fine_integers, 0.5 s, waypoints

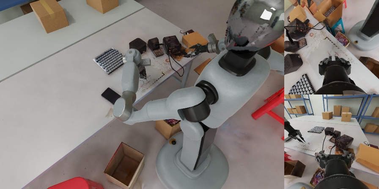R 416 -338 129, 77 22 -60, 28 -96 0, 102. L 491 -3 41, 2 -40 -92, -73 62 -29, 18. Camera -152 625 1105, 42 -39 -82, -68 -74 0
41562,-33795,12881,-26755,-3773,-13402,10180,49070,-341,4121,11733,-27004,5807,1778

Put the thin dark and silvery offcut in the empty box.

41562,-33795,12881,-26755,-3773,-13402,10180,49458,-4575,2514,5656,-30985,98,1688
